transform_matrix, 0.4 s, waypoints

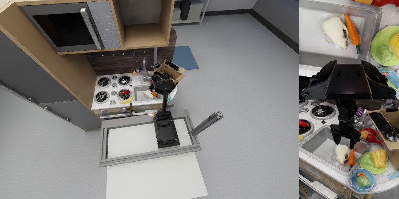R 280 13 147, 2 1 -100, 12 -99 -1, 42. Camera -272 124 926, 51 -6 -86, -14 -99 -1
matrix: 0.993 0.116 0.021 0.280 0.116 -0.993 0.014 0.013 0.022 -0.012 -1.000 0.147; gripper: 0.042

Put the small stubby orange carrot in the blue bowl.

matrix: 0.990 0.140 0.014 0.310 0.139 -0.990 0.014 0.094 0.016 -0.012 -1.000 0.142
